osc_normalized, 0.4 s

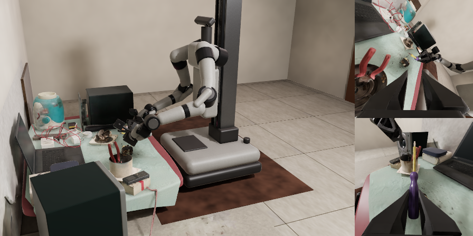R 461 -61 128, 53 80 -27, 83 -56 -2, 20. L 522 146 219, 4 -96 -29, -65 -25 72, 32. Base. Camera 888 1691 873, -35 -87 -34, -93 38 0

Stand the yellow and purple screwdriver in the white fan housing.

[0.005, 0.132, -0.018, 0.112, -0.082, 0.048, 0.70, 0.000, -0.001, 0.002, 0.000, 0.000, 0.000, 0.30, 0.000, 0.000, 0.000]
